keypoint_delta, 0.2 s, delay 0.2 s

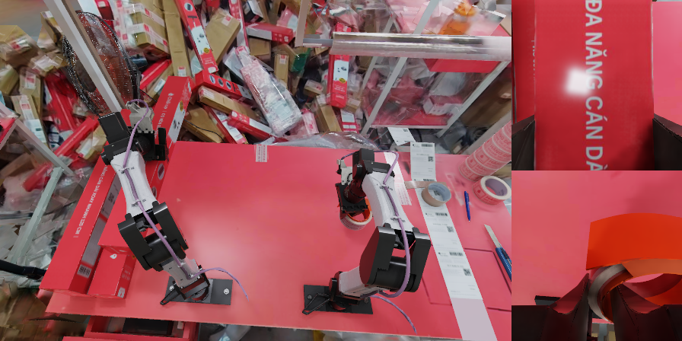R 307 804 355, -4 99 11, 100 3 5, 19. L -328 690 535, 7 64 77, 100 -2 -8, 75. Camera 913, 1 83 55, 100 -1 0

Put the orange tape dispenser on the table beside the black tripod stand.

R464504532527500507489497508 L544497537482494510501490504
